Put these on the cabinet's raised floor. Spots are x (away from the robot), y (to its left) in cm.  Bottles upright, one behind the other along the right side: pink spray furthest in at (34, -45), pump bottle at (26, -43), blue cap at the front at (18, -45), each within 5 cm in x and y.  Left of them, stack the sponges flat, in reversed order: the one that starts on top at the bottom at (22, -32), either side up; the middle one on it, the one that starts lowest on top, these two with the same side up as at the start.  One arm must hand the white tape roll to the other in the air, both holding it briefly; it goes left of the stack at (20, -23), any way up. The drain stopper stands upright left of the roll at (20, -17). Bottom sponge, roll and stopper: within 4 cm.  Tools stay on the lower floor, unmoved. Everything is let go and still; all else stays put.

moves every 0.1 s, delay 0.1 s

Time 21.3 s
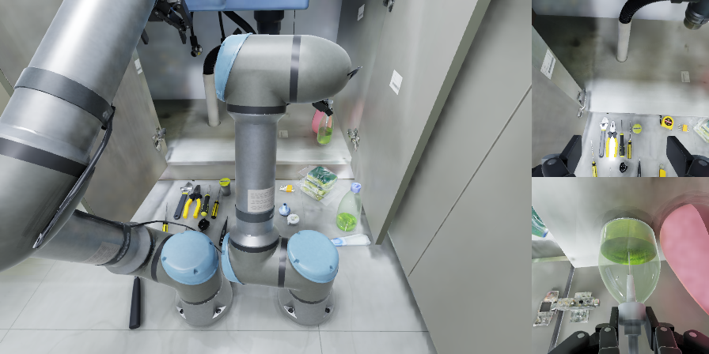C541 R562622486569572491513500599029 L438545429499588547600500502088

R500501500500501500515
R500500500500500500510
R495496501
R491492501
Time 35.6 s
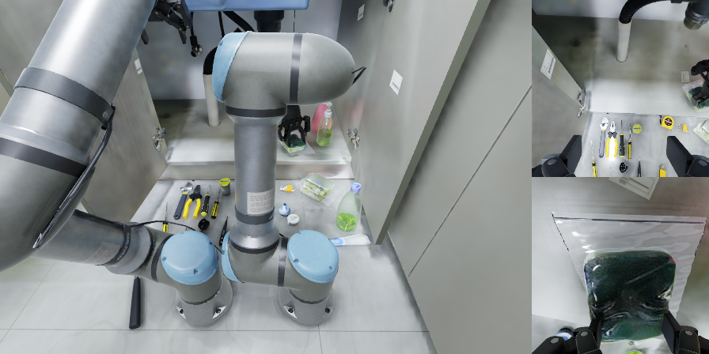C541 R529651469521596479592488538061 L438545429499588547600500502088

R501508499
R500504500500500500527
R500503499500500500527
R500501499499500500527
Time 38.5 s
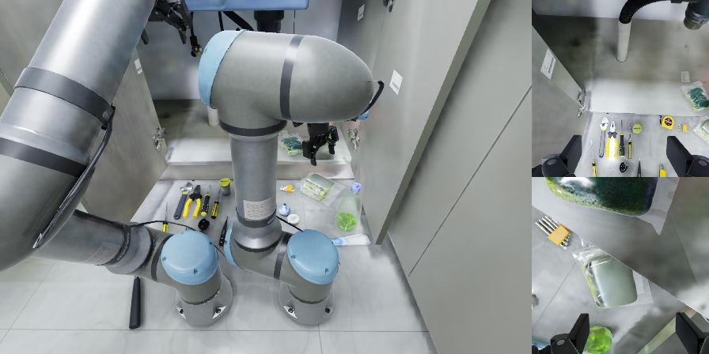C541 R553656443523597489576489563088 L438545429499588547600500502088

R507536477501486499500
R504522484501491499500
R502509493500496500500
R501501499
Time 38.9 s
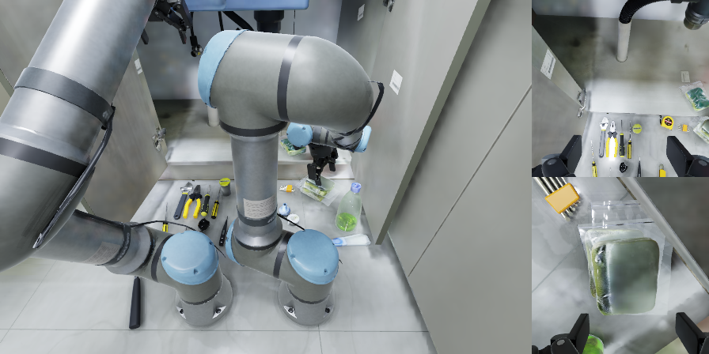C541 R555666436525596493567487573088 L438545429499588547600500502088

hold
hold
hold
R500505501
R501510501
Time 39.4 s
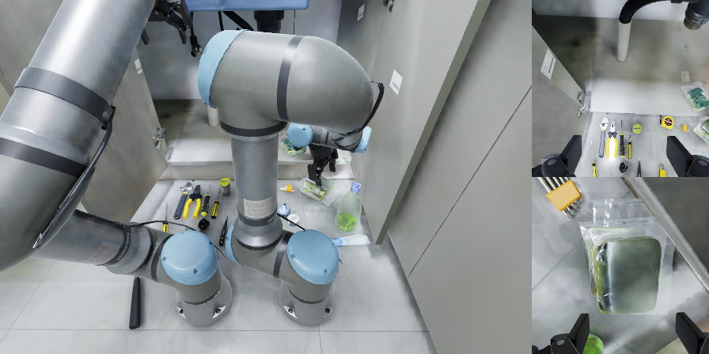C541 R555666436525596493567488573088 L438545429499588547600500502088

R501513501
R500513500501499500500
R500514500
R500514500
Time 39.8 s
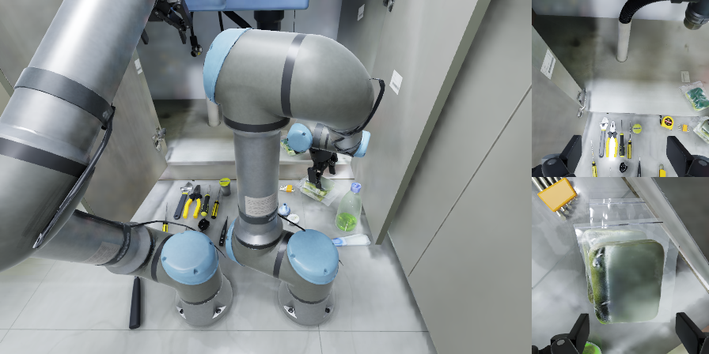C541 R555671437526597494566487574088 L438545429499588547600500502088

R501514500
R500513500
R500511500
R500508500
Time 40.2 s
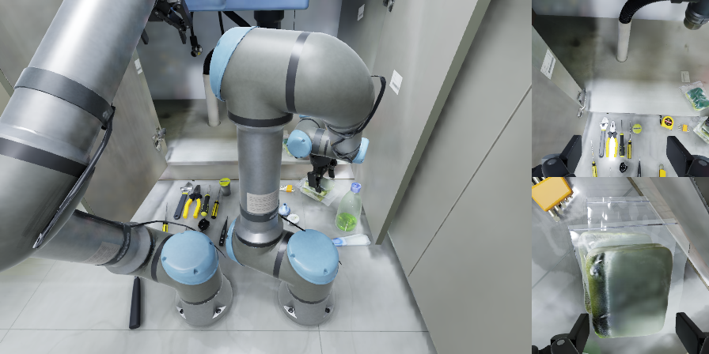C541 R555675437526597494566487574088 L438545429499588547600500502088

R500504499500499500460
R499502499500499500460
R499501499500500500460
R499500500500500500460
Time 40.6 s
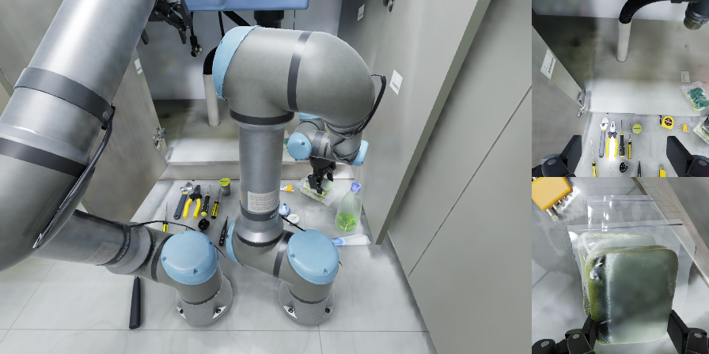C541 R555676437526597494566487574067 L438545429499588547600500502088

R500500500500500500460
R500500500500500500460
R500500500500500500460
hold
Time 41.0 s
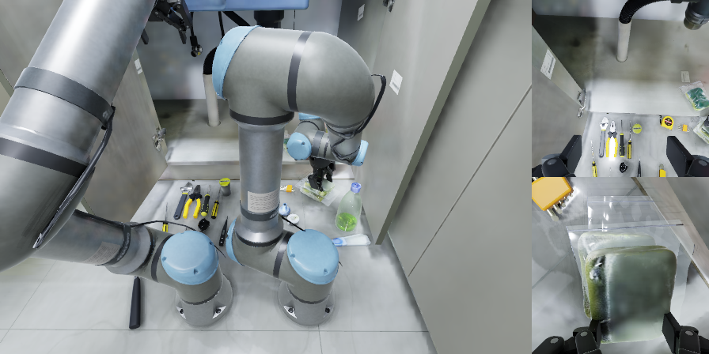C541 R555676437526597494566487574062 L438545429499588547600500502088

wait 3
R500494499
R500489498
R498474490500502500490
R497463483501504500490
R498451486501505500490
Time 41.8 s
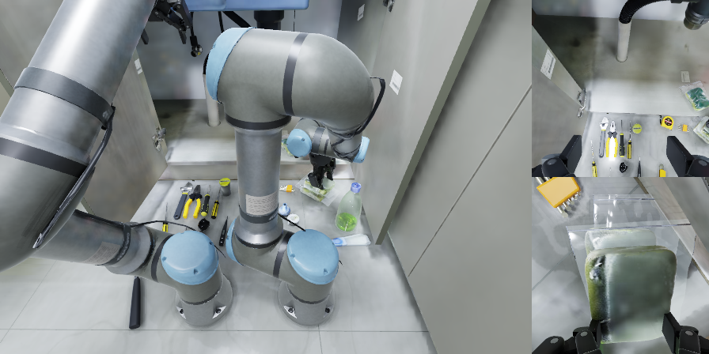C541 R555671434525597494567487574062 L438545429499588547600500502088

R499448494501505500490
R484454504500505500490
R468462508500505500490
R464473509500504500490
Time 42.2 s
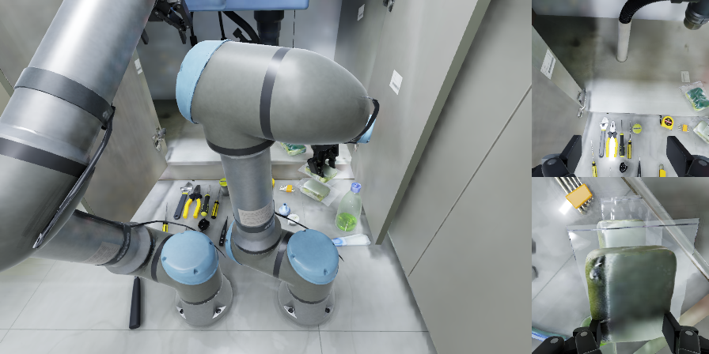C541 R551654432525597492571487569062 L438545429499588547600500502088

R472478507500503500490
R485488504
R494494503
R500499501
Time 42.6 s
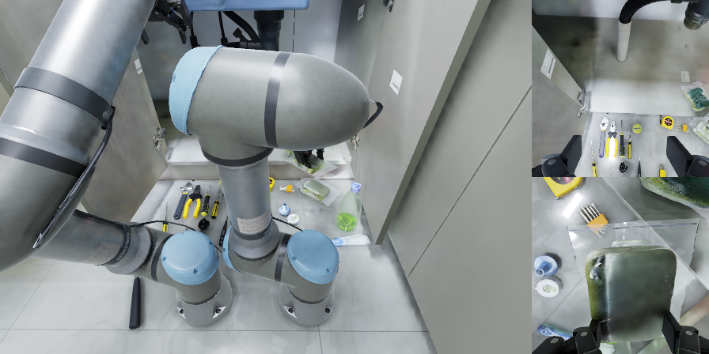C541 R542647434524597491573488567062 L438545429499588547600500502088

hold
R498498508501502500490
R493493528501506500490
R485490553500511500490
R477490570499515500490
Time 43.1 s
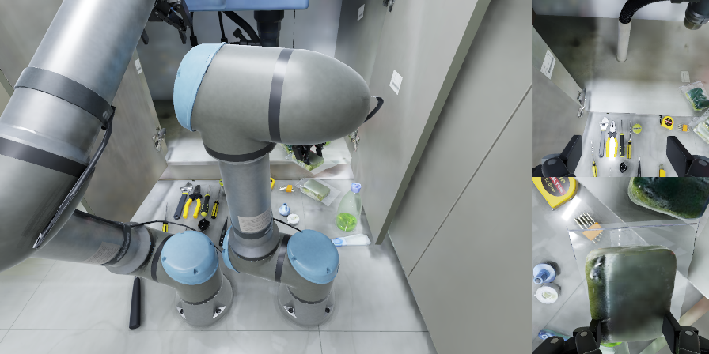C541 R540644443524597491578487562062 L438545429499588547600500502088

R471495574499516500490
R470499564499514500490
R477501544500510500490
R489501519500505500490
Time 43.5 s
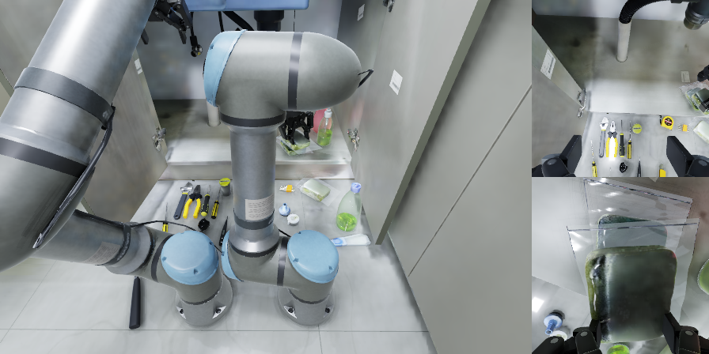C541 R530643467522597486587487547062 L438545429499588547600500502088

R497501505
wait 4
R500503500
R500506500
R500508500
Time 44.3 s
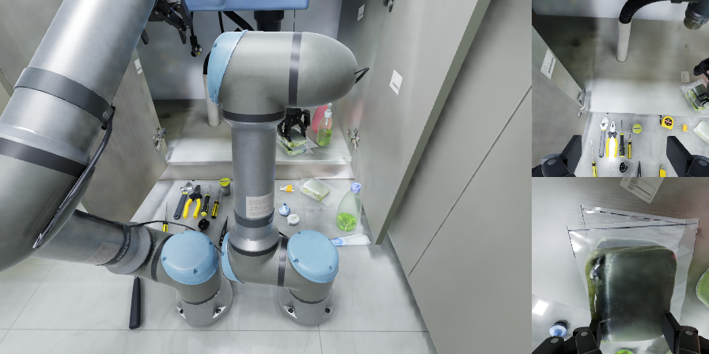C541 R529644469522597486588487546062 L438545429499588547600500502088

R500508499
R500505499499500500526
R500502499499500500526
R500500500499500500526
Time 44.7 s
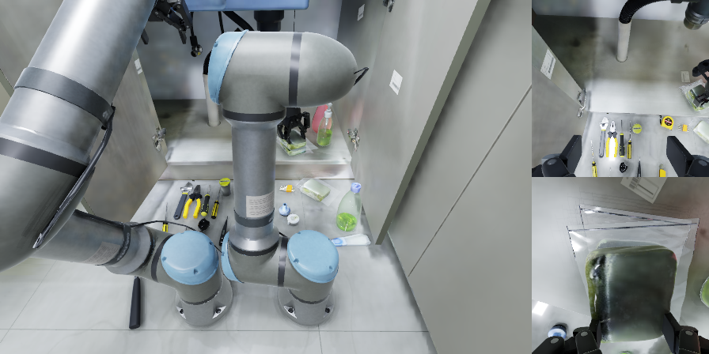C541 R529646468521596485588488546067 L438545429499588547600500502088

R500499500500500500520
R500500500500500500508
hold
R500494500
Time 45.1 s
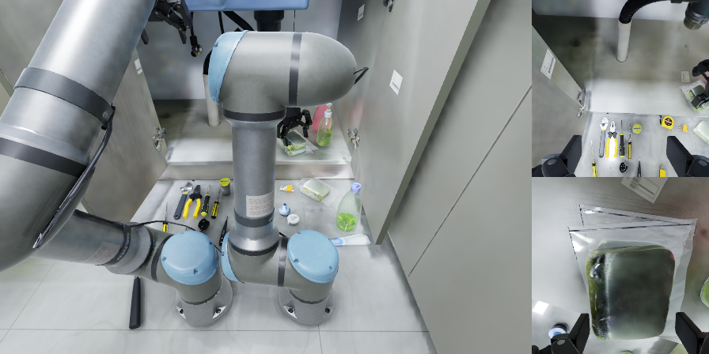C541 R529646468521596485588488546087 L438545429499588547600500502088

R500488500
R502480499
R504476497
R507480495
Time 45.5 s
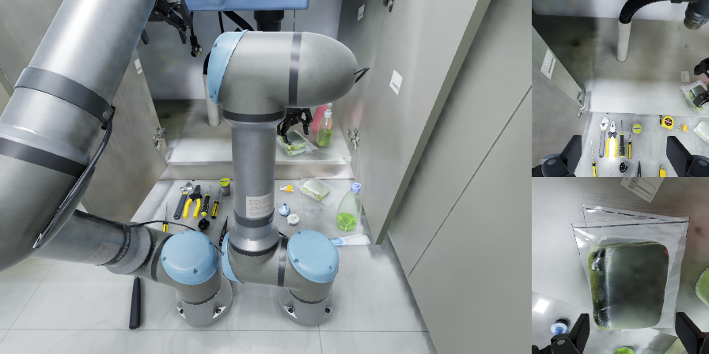C541 R529642468521596484588488546087 L438545429499588547600500502088

R508486493
R506493495
R503497497
hold
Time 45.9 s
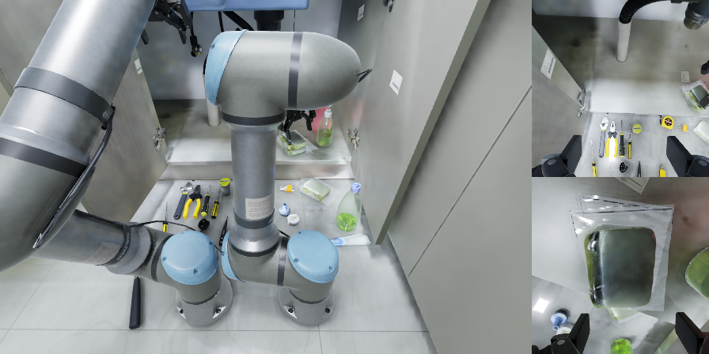C541 R531637466521596485588488546087 L438545429499588547600500502088

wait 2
R503502497501499500500
R511510490502496501500
R521520479503493503500
R529529469504490505500
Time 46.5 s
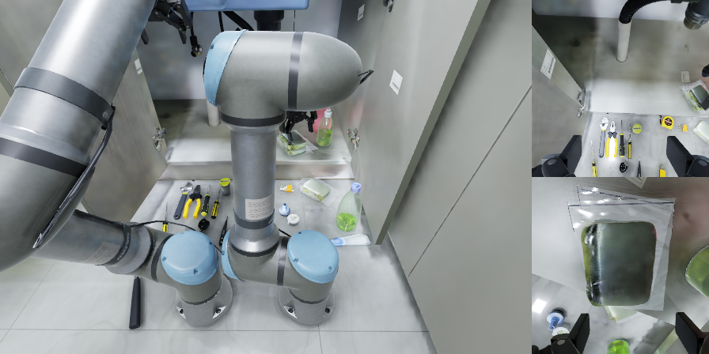C541 R534639464521597487587488548087 L438545429499588547600500502088

R531534461505488505500
R530537455505486505500
R525536453506486503500
R519533456505488502500
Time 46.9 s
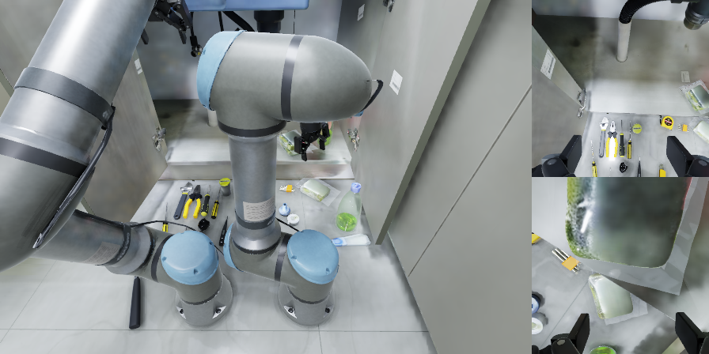C541 R546653447516599497578489562087 L438545429499588547600500502088

R513526464505490501500
R507517477503494501500
R503507490502497500500
R500502498
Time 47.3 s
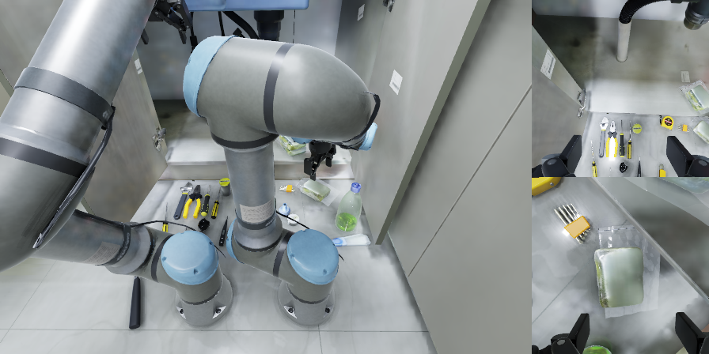C541 R549660438515599503572487568087 L438545429499588547600500502088

hold
hold
hold
R500505499
R500511500
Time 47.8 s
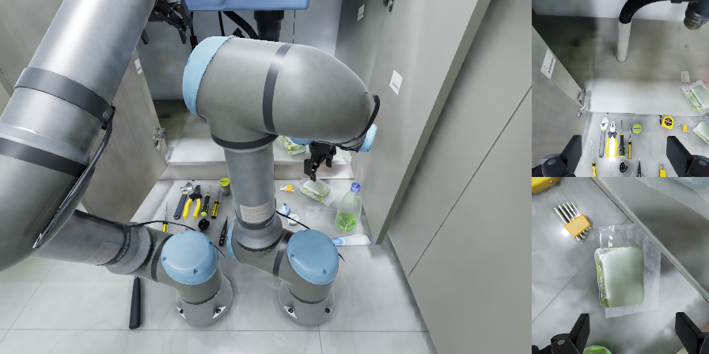C541 R549661437516599503572487569087 L438545429499588547600500502088

R500515500
R500516500
R499515499499499501500
R499516499
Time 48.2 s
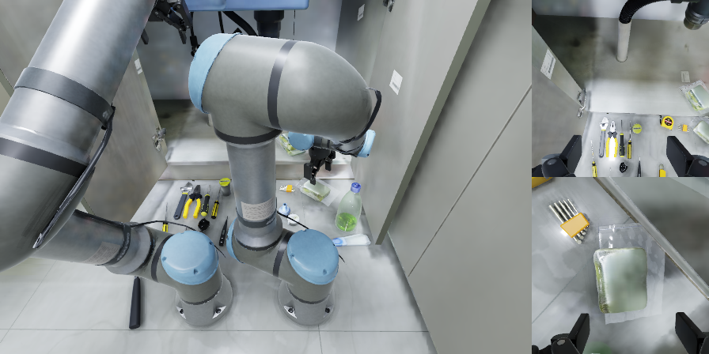C541 R550665437516599503571487569087 L438545429499588547600500502088

R499515500
R500516500
R500515500
R500516500
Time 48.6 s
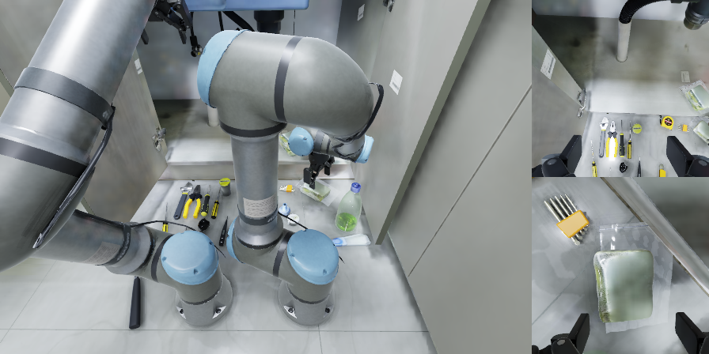C541 R549672437515599503571487569087 L438545429499588547600500502088

R500515500
R500516500
R500516499
R500516499500499500500
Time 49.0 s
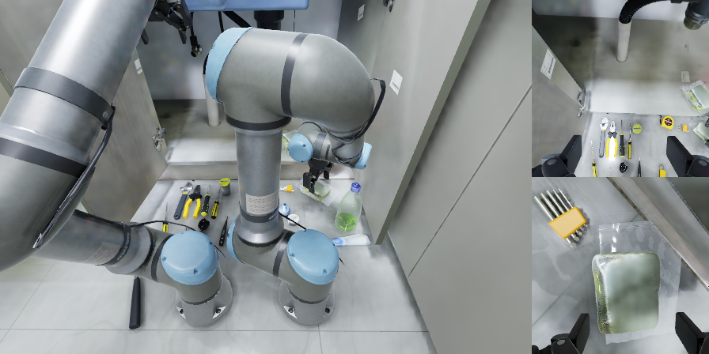C541 R549677438515599503571487569087 L438545429499588547600500502088

R499515500
R499515500
R499512500
R500509499
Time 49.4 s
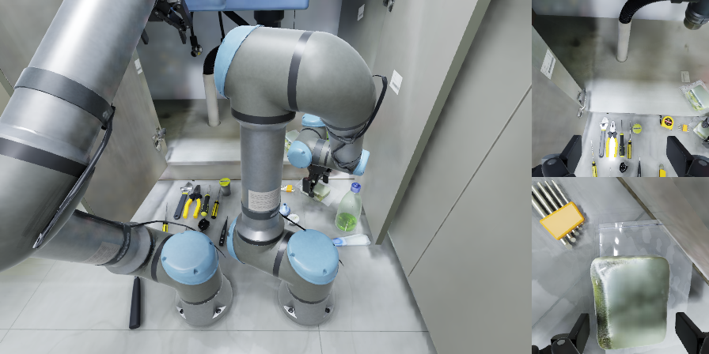C541 R549682438515599503570487570087 L438545429499588547600500502088

R500504500500500500460
R500502500500500500460
R500501500500500500460
R500501500500500500460
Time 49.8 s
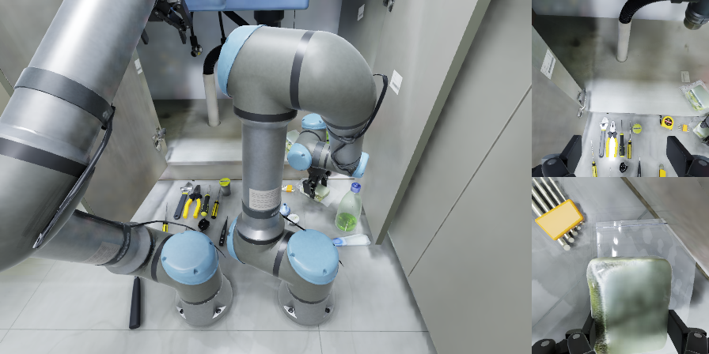C541 R549683438515599503570487570066 L438545429499588547600500502088

R500501499500500500460
R500501499500500500460
R500500500500500500460
hold
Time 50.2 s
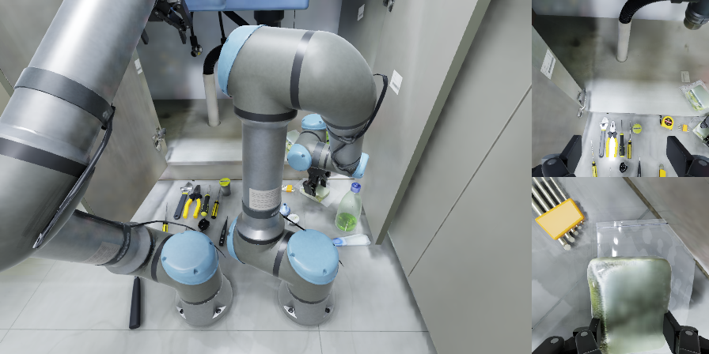C541 R549683437515599503570487570062 L438545429499588547600500502088

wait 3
R500494500
R500488500
R499472492500501500490
R497460485500503500490
R498448487500504500490
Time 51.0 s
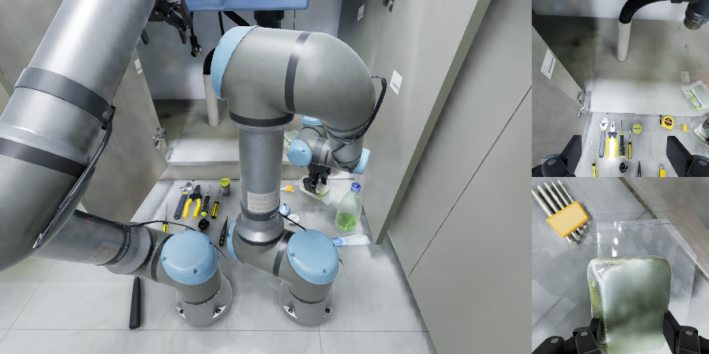C541 R549675435515599503571487569062 L438545429499588547600500502088

R499445495500504500490
R501444501500504500490
R500444501500504500490
R491453515500504500490
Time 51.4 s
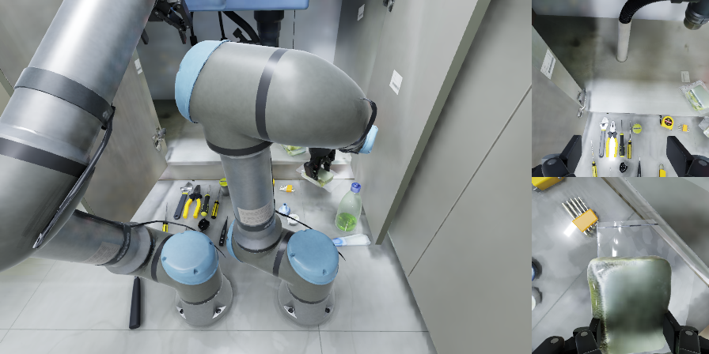C541 R549657434515599502574488566062 L438545429499588547600500502088

R481461528500504500490
R474469538500504500490
R474469537500504500490
R479474531500504500490
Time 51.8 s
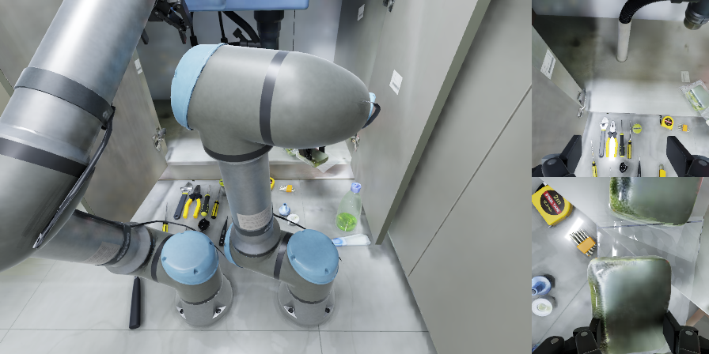C541 R542643444515599501578488562062 L438545429499588547600500502088

R483479524
R491489512
R496496505
hold
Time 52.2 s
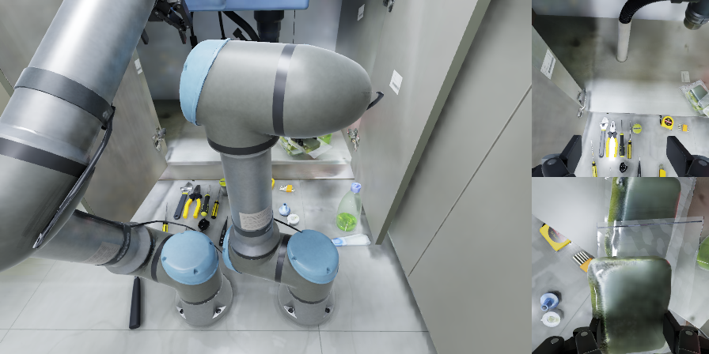C541 R537636451515599500579488560062 L438545429499588547600500502088

hold
R495499512500503500490
R484499539500509500490
R471500563500514500490
R470503558500513500490
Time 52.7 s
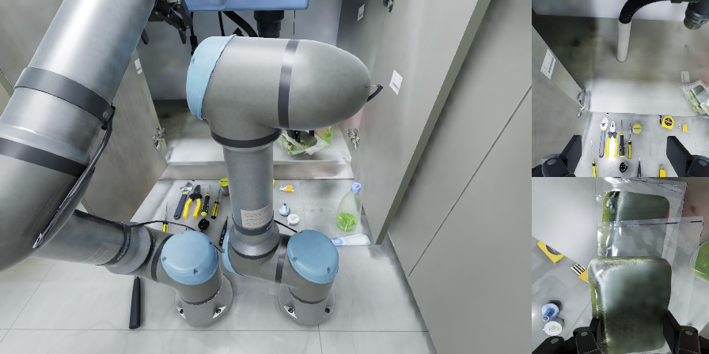C541 R532636463515599499585487552062 L438545429499588547600500502088

R482503530500507500490
R495502507
hold
hold
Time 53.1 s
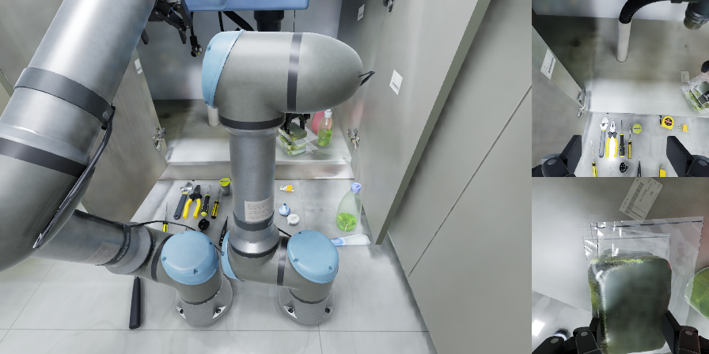C541 R528637471515599498588487547062 L438545429499588547600500502088

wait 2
R499504499
R499508500
R499509500
R500507500
R500504499500500499526
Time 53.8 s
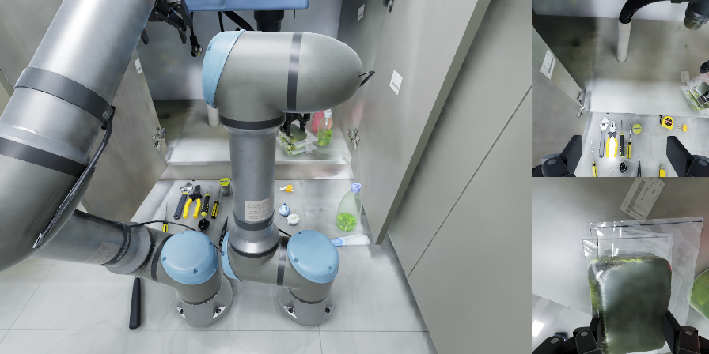C541 R528639471515599499588487547062 L438545429499588547600500502088

R500502500500500499526
R500501500500500499526
R499501500500500500520
R499500500500500500508
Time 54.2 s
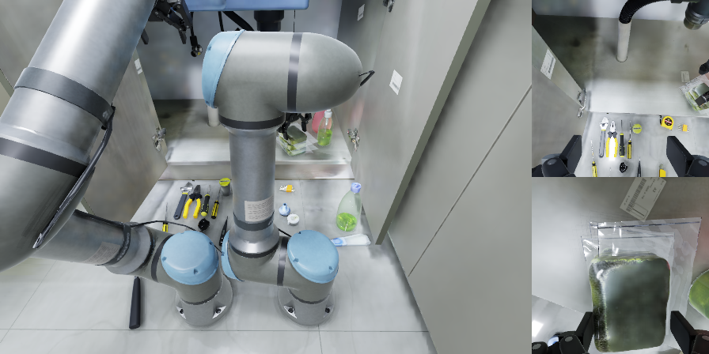C541 R528639471516599499587487547084 L438545429499588547600500502088

hold
R500494500
R500489500
R502474497
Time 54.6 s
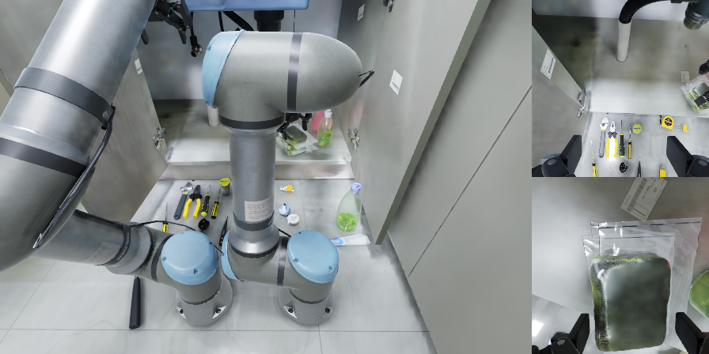C541 R527639471516599498587487547087 L438545429499588547600500502088

R504463493
R511460481
R516466471
R516475470500500500465
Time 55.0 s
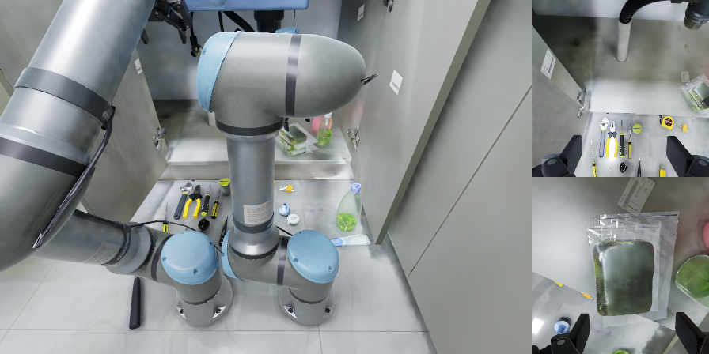C541 R530627466516599498587487547087 L438545429499588547600500502088

R512481476500500500465
R507490487500500500465
R503496494500500500481
hold
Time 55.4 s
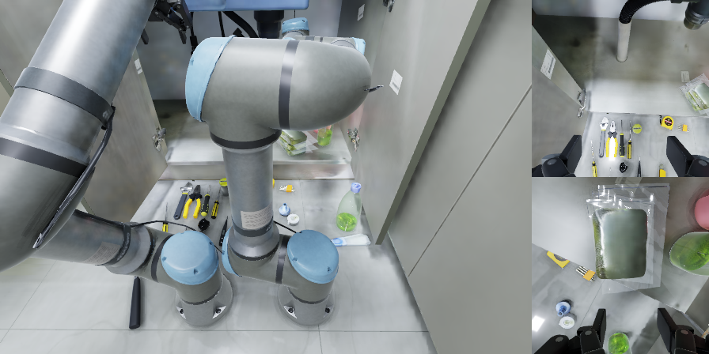C541 R534621459516599499588487546054 L438545429499588547600500502088

hold
hold
R504502495499499499500
R514506482496496495500
R527512462491492490500
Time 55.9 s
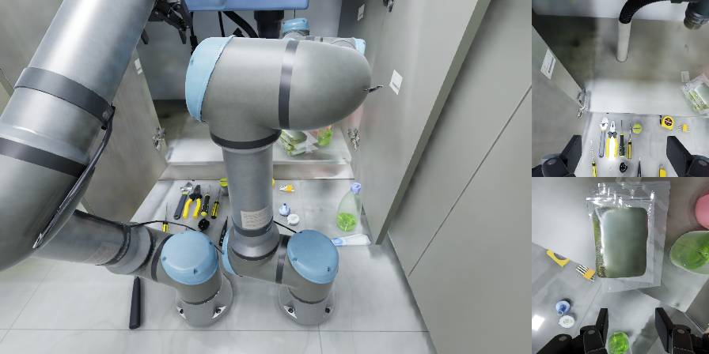C541 R535622457518598497587486548052 L438545429499588547600500502088

R539516444486487485500
R546517430482484482500
R550516421479482481500
R548512417476482481500
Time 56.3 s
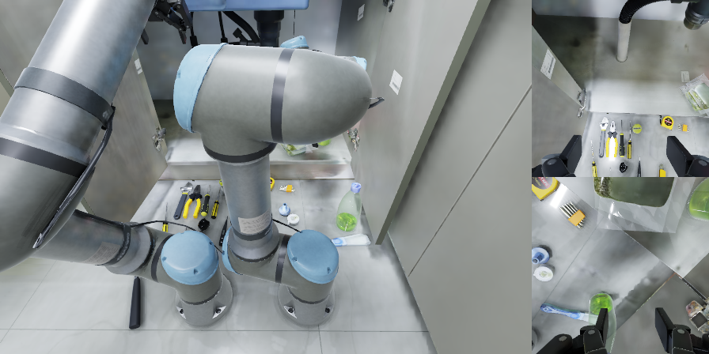C541 R548627437536592484575482564052 L438545429499588547600500502088

R544509419474483483500
R537505427475484485500
R530502438477487488500
R521500452482489491500
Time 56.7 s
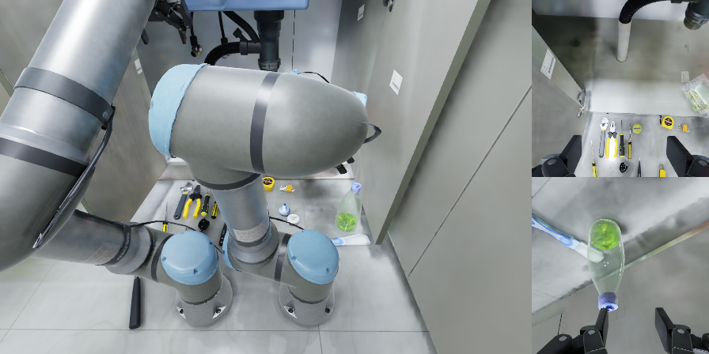C541 R564631408559574468556492583052 L438545429499588547600500502088

R513499470488494494500
R505499487495497497500
R502499497
hold
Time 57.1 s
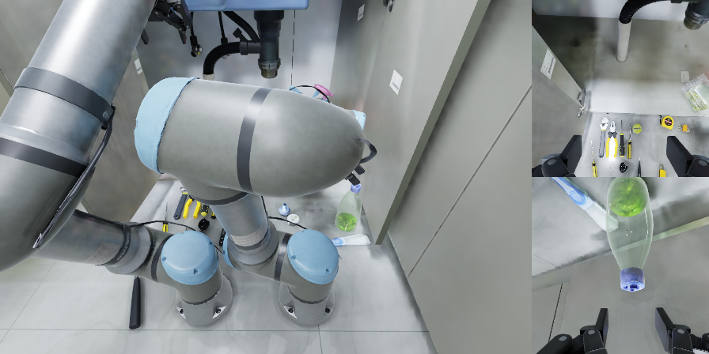C541 R568631398567564463549500587052 L438545429499588547600500502088

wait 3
R500505500
R500509501
R500513501
R500513501
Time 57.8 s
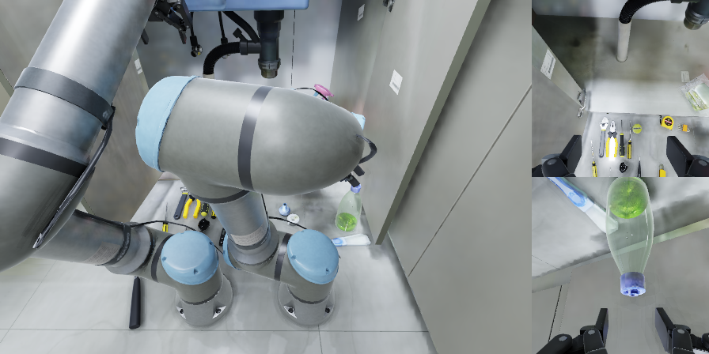C541 R568632398567564463549500587052 L438545429499588547600500502088

R500514501
R500513501
R499513501
R499513501
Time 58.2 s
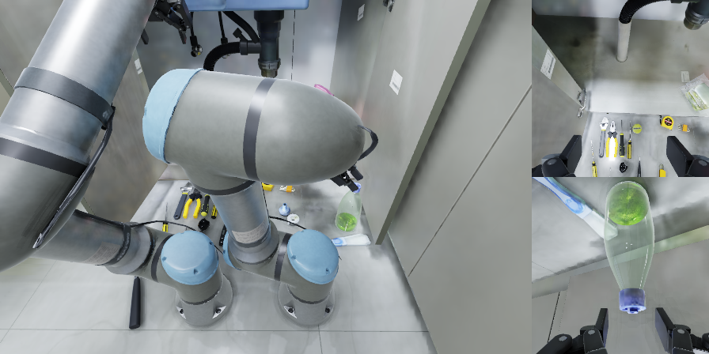C541 R568637398567564463549500587052 L438545429499588547600500502088

R500511501
R500508500
R500504500500500501460
R500502500500500501460
